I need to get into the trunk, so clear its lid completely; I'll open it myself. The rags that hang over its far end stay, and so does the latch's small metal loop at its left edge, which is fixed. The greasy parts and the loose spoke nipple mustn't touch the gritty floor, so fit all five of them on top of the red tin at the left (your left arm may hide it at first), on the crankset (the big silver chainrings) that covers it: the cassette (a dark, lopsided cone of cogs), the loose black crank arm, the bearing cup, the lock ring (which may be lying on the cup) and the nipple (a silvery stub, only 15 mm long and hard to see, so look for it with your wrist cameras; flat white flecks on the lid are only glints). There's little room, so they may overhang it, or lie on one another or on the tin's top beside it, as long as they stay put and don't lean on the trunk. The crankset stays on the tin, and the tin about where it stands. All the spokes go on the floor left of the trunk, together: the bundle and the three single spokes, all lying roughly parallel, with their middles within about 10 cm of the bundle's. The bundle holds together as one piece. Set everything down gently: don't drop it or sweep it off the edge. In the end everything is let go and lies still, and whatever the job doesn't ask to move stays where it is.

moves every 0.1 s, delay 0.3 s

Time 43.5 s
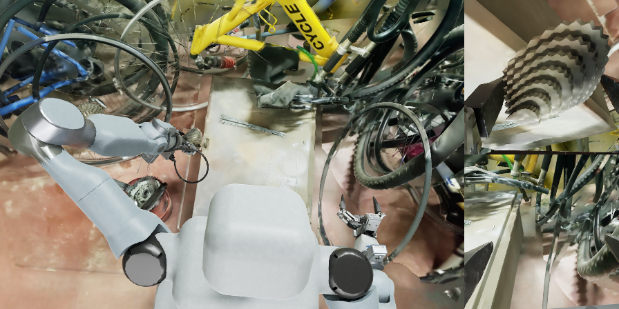C571 R607779314507531595600499493102e587706168 L460809365530590531430499572082e402662315

L446508459499502500490
L443511466500501500490e494494486
L440514472500501500490e497498494
L447520482
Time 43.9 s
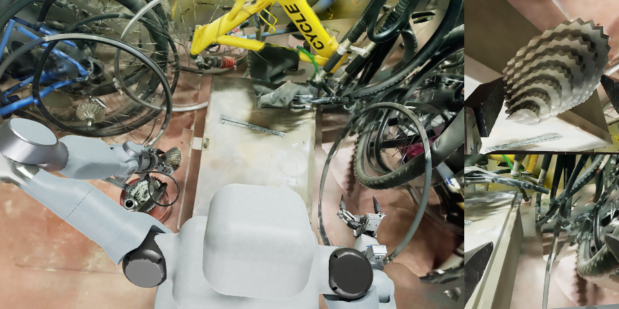C571 R607779314507531595600499493102e587706168 L440812347533590528435500576082e393660304

L458523491
L476538496
L485552498
L493545499e490543509
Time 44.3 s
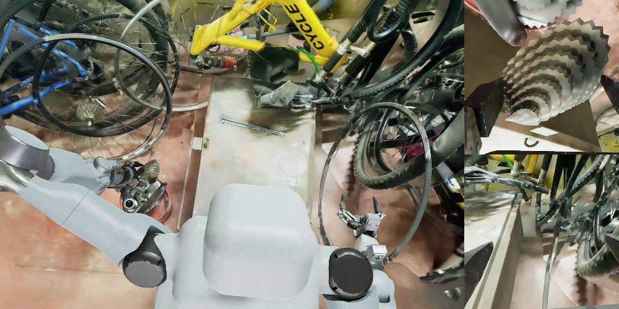C571 R607779314507531595600499493102e587706168 L422818339534590528436500577082e389664301

L496531500e498528511
L499519502
L499514500
L499507500500501501514
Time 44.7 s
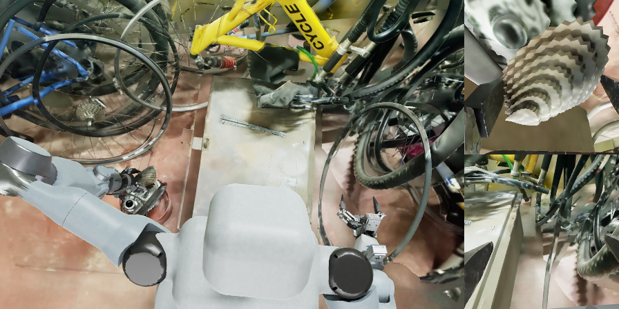C571 R607779314507531595600499493102e587706168 L418835339533590528435500576082e384677302

L499503500500501500512
L499501501500500500509
L498501499
L498501498
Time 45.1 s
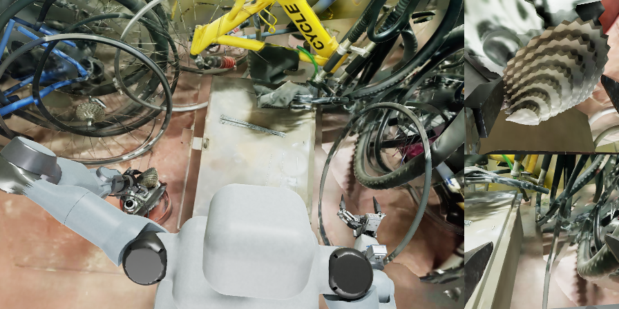C571 R607779314507531595600499493102e587706168 L418838339533590528436500577090e384682304

L498501498
L499501498
L499501498
hold
L499491499
L500482499
L502469501
L502461500
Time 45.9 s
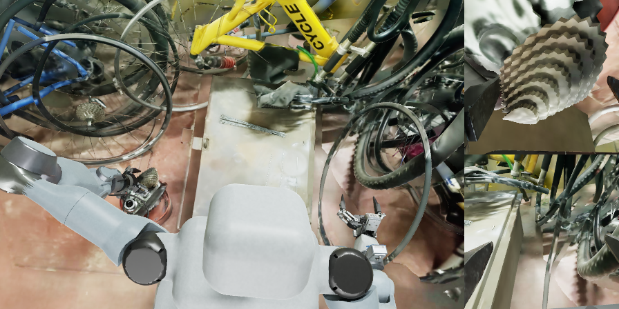C571 R607779314507531595600499493102e587706168 L417838339533590528435500576092e385679303

L503447501
L504436501500500500500e532436499
L514443507499495501493e535442500
L522456509497492503493
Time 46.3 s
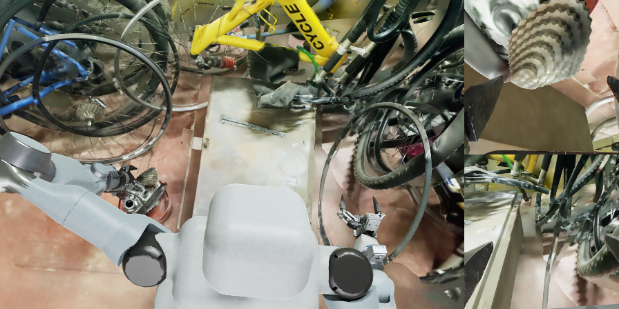C571 R607779314507531595600499493102e587706168 L417823339533590527435500576092e390666302

L540477512495487503482
L551491519494483504485
L561497519493483503479
L562498519493483502487
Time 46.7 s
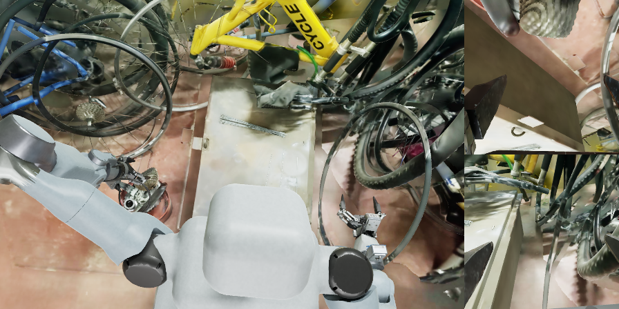C571 R607779314507531595600499493102e587706168 L423805343523593528425499566083e400649303

L561499517492483502483
L561499517492483502489e533508538
L560499519493482501486e539507538
L558499519492482501491
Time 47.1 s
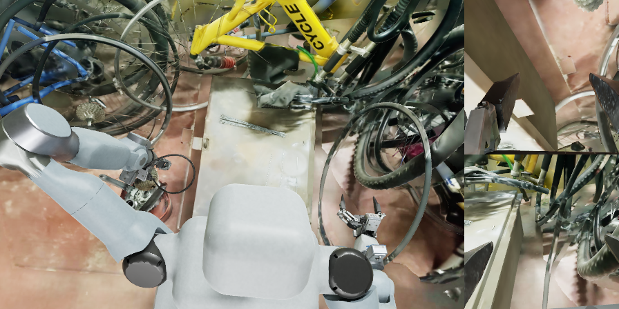C571 R607779314507531595600499493102e587706168 L444805350510597521408501540060e409649312

L557500518492481500489
L557499520493481500493
L556499518492481499491
L557499519492480498494
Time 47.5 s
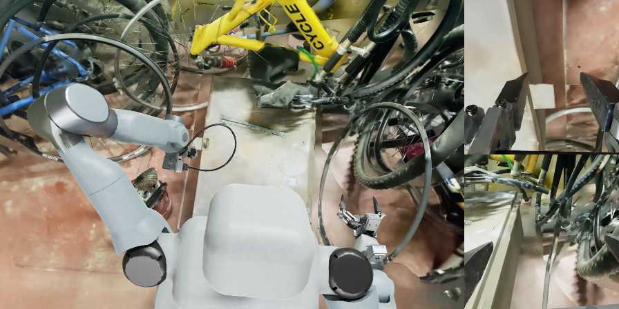C571 R607779314507531595600499493102e587706168 L467805355503599510401502510045e423653325

L556499519493479497492
L556499518493480497495
L555499517493479496494
L555500517493479495500e513530516
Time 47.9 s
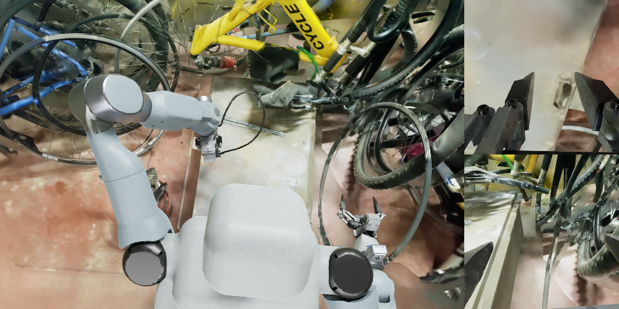C571 R607779314507531595600499493102e587706168 L489805359503600497402503479036e437659335

L555500515493479495500e508533515
L557500513493478494500
L557499513494478493500
L555499513495478493500
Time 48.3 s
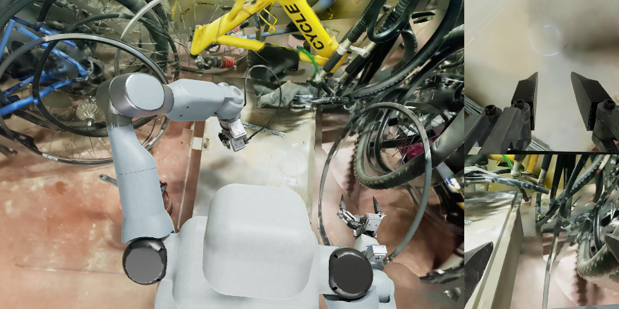C571 R607779314507531595600499493102e587706168 L510805364511599487414503449030e445668341

L555499512495478492500e506533508
L556499511495478491500e504536507
L556499509495477490500
L555499510496478491500
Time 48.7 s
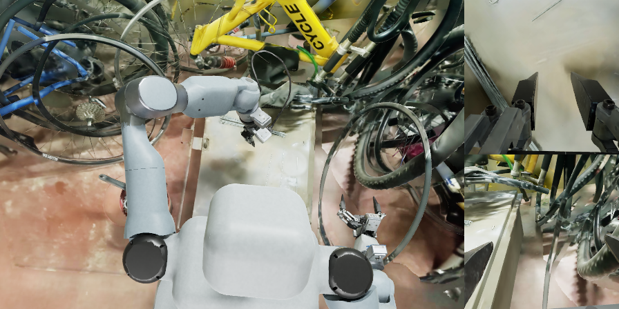C571 R607779314507531595600499493102e587706168 L532805367524596485435505424030e450679344

L556500507496478491500
L556500508497478490500e507535502
L552505507498479491500e508537501
L552509505498480490500
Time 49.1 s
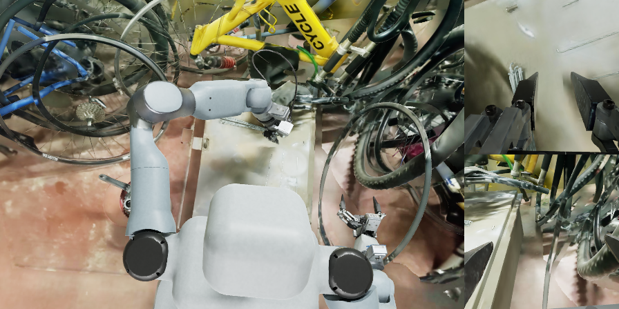C571 R607779314507531595600499493102e587706168 L555805371541590489464505407030e452692346

L535513502499487494500
L518517500499493497500
L507510503500497499500e508503500
L502503501e505496501
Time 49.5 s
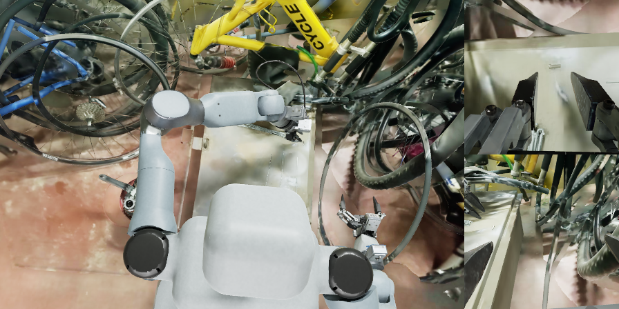C571 R607779314507531595600499493102e587706168 L573808372553585500490506401030e456703347

L499499503
L499499503
hold
hold
